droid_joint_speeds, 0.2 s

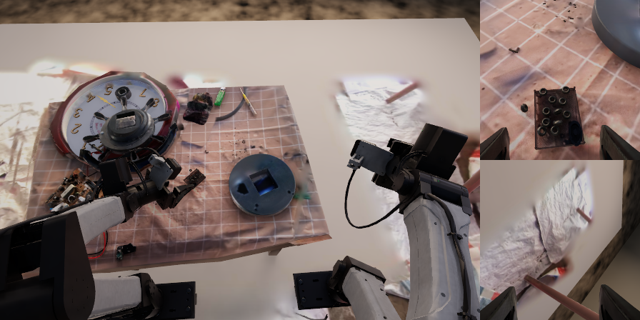R joints -29 58 43 -30 -3 -93, 268 -370 156, 63 -30 -72, 65 -31 70, 58. L joints 11 87 27 4 49 46, 303 157 41, 50 -67 -54, -79 -61 3, 64. Camera 0 -1 702, 47 -1 -88, -7 -100 -2

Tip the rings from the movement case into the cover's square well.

[0.03, -0.02, -0.02, 0.01, 0.05, 0.02, 0.41, -0.02, 0.00, -0.01, 0.04, -0.02, -0.04, 0.34]
